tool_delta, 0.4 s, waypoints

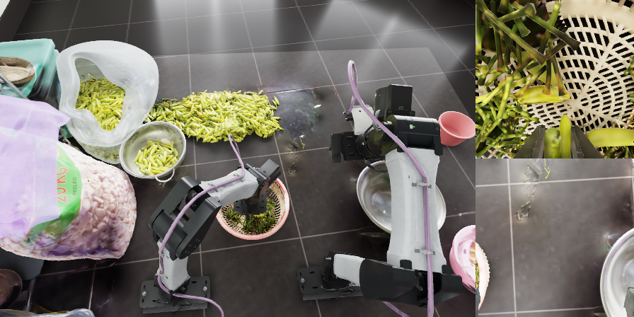R 278 582 377, -4 89 46, 100 0 8, 90. L 16 859 311, -4 100 2, 100 4 0, 15. Camera 892, -2 86 52, 100 2 0

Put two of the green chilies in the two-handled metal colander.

R500500500 L511487401496521499495
